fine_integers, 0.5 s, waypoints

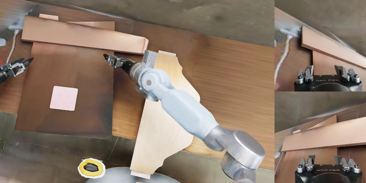R 567 241 63, 41 68 -60, 22 -72 -66, 52. L 487 563 61, 79 -35 -51, 0 -83 56, 58. Camera 117 36 1302, 26 6 -96, 21 -98 0
56718,24118,6310,-22942,-637,-6200,5207,48691,56302,6114,23235,3470,11279,5846

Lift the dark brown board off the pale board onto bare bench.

53155,22784,12890,-23189,-588,-6192,10336,44193,56753,12886,23435,3572,11057,10340
